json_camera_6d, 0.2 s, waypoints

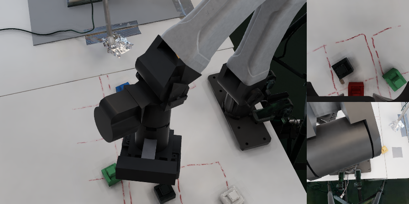R -3 113 743, -5 80 60, -99 -10 5, 54. Camera 721, 0 -55 -84
{"arm": {"position": [-0.003, 0.113, 0.743], "rotation": [-0.099, 0.596, -0.797, -0.994, -0.099, 0.050], "gripper": 0.054}}

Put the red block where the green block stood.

{"arm": {"position": [0.001, 0.125, 0.754], "rotation": [-0.115, 0.601, -0.791, -0.993, -0.100, 0.069], "gripper": 0.054}}
